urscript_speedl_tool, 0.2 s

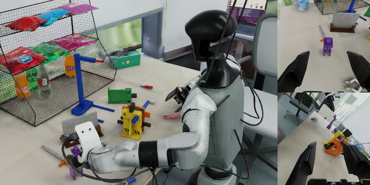R 127 613 995, -62 7 -78, -63 -63 45, 50. L -159 565 664, -49 50 71, 82 0 57, 70. Camera 710, 0 49 87, 100 0 0

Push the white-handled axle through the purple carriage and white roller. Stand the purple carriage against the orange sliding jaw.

speedl(in_tool([0.017, -0.022, -0.031, -0.61, -0.07, 0.42]), a=5) # right
rq_move(100) # right
speedl(in_tool([0.000, 0.000, 0.000, 0.00, 0.00, 0.00]), a=5) # left
rq_move(36) # left
